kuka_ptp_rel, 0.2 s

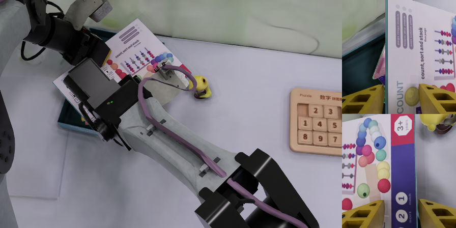R joints 50 124 93 -43 30 92, 364 80 61, 55 -13 -82, -63 -72 -31, 33. L joints 7 125 95 -50 37 38, 459 185 64, 21 -58 -79, -61 -71 36, 34. Camera 56 -2 817, 35 4 -94, 11 -99 0

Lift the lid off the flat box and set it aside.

R: PTP_REL {A1 0.15, A2 -0.53, A3 2.13, A4 -3.23, A5 -0.21, A6 -0.51}
R: GRIP(33.9)
L: PTP_REL {A1 0.56, A2 -1.73, A3 0.56, A4 -2.24, A5 -0.13, A6 -0.47}
L: GRIP(33.8)
